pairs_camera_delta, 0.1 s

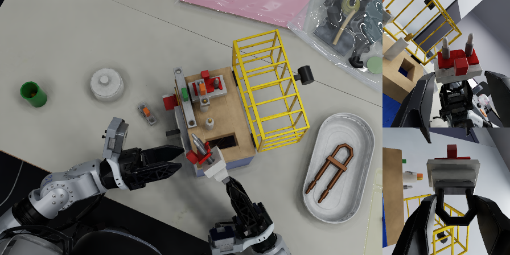R 69 100 794, -48 -82 -30, 9 30 -95, 37. L -25 52 779, 95 -24 -19, -8 41 -91, 51. Camera 940, 0 -26 -97

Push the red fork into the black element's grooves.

R: position x=-3 y=-4 z=-4 rotation rx=-3.2 ry=-6.3 rz=-2.5 grip=-37 | L: position x=-4 y=-4 z=-7 rotation rx=+2.6 ry=+0.2 rz=+1.3 grip=+1
